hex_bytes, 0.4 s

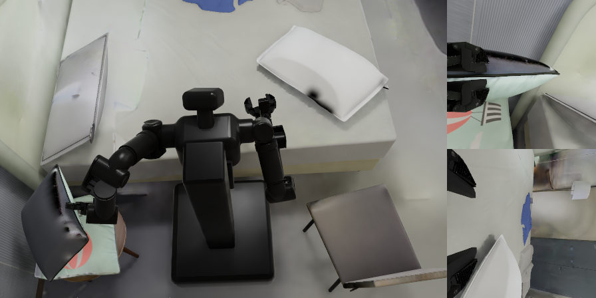R 65 1738 1200, -16 24 96, 98 -2 17, 82. L -800 1692 604, -85 44 29, 52 80 31, 13. Camera 1953, -6 89 45, 100 6 0

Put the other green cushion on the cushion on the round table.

8008008008008008000007FFA657CF9658258C7FFF
